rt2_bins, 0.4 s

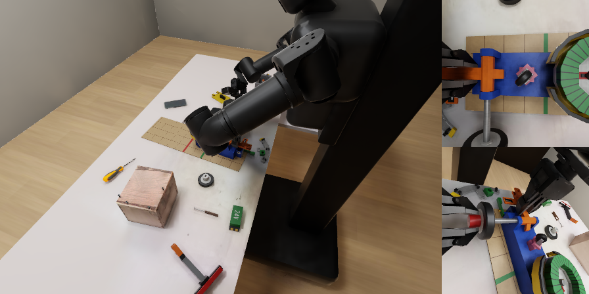R 237 -144 78, -28 74 -62, 86 -10 -50, 23. L 217 7 81, -1 0 -100, -11 -99 0, 20. Camera 57 743 851, 21 -65 -73, -95 -31 0

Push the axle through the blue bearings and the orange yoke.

0 128 131 128 128 128 128 255 128 128 128 128 128 128 255
